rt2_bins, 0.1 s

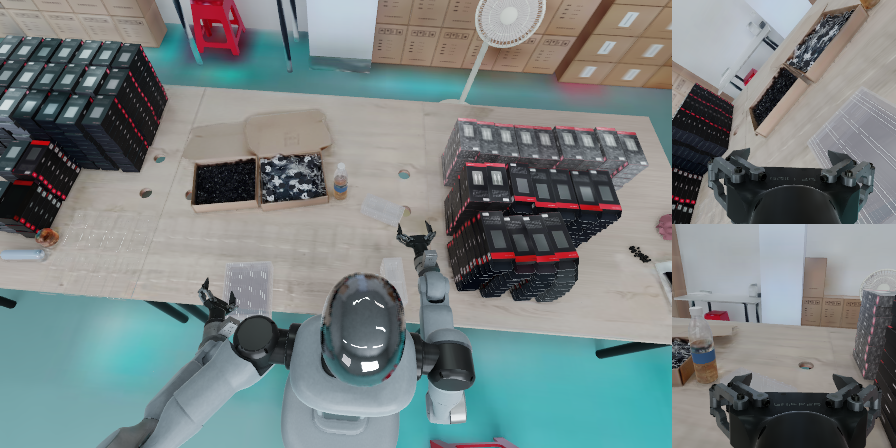R 545 -216 195, 96 16 -25, 16 -99 1, 102. L 232 457 210, 86 26 -43, -18 -65 -74, 102. Camera -124 40 1395, 47 3 -88, 8 -100 1

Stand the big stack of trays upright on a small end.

0 128 128 128 128 128 128 0 118 129 127 140 122 120 0
